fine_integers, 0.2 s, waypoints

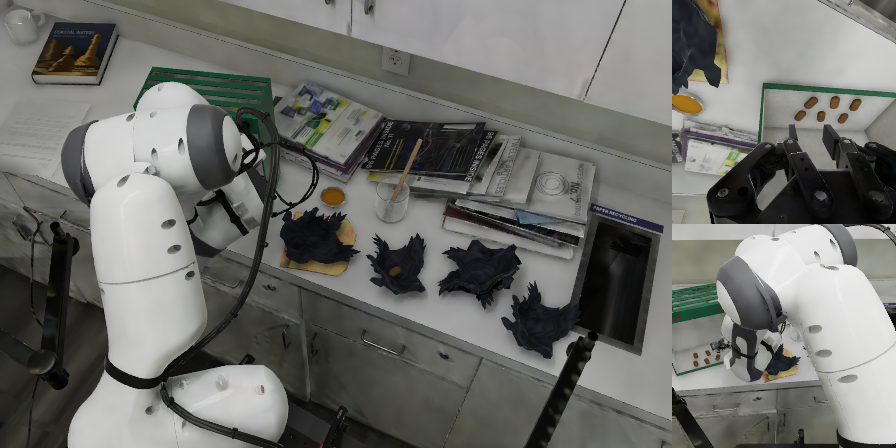R 566 349 135, 45 26 -85, -45 89 3, 35. Camera -135 -285 1227, 52 28 -80, 47 -88 0
56556,34911,13499,-5912,25381,2082,3465

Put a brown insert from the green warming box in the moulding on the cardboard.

56139,42920,9110,-7857,24206,2518,3539
